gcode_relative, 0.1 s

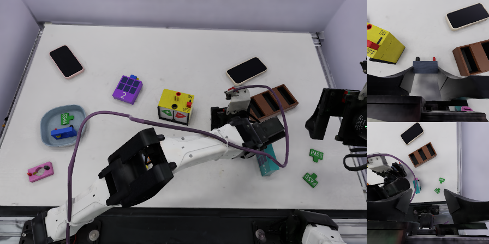R 218 -333 249, 70 -5 -72, -7 -100 1, 95. L 331 -137 40, 85 17 -51, 18 -98 -2, 62. Camera -2 8 698, 44 -3 -90, 0 -100 3

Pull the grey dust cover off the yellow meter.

T1 G91 G1 X0.0 Y0.0 Z0.0 A0.0 B0.0 C0.0 S95.0
T2 G91 G1 X0.0 Y0.6 Z-2.2 A0.0 B0.0 C0.0 S20.3
